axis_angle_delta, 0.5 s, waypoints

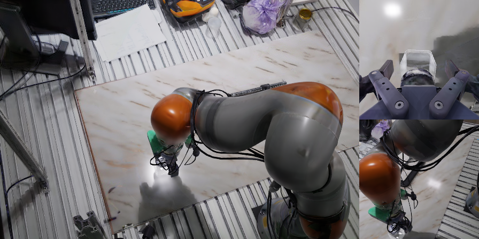R 341 346 59, -1 0 -100, -100 0 1, 88. Camera -84 563 1339, 40 -22 -89, -32 -94 9

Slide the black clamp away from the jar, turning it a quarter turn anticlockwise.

position: 6.8 -19.0 0.1; rotation: -0.01 -0.01 -1.00 28.2; gripper: 8.9
